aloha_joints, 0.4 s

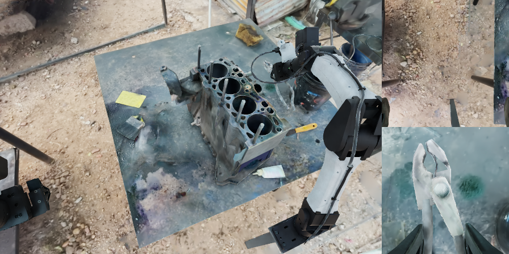R joints -21 117 109 -46 -7 -13, 502 -482 171, 57 -9 -82, -11 -99 3, 37. L joints 14 78 99 -83 5 11, 281 364 306, 48 3 -88, 4 -100 -1, 98. Camera 47 69 773, 50 -20 -84, -37 -93 0
[0.243, 1.357, 1.735, -1.450, 0.089, 0.185, 1.00, -0.369, 2.049, 1.895, -0.812, -0.122, -0.225, 0.37]

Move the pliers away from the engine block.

[0.243, 1.357, 1.735, -1.450, 0.089, 0.185, 1.00, -0.345, 2.159, 1.868, -0.756, -0.131, -0.219, 0.26]
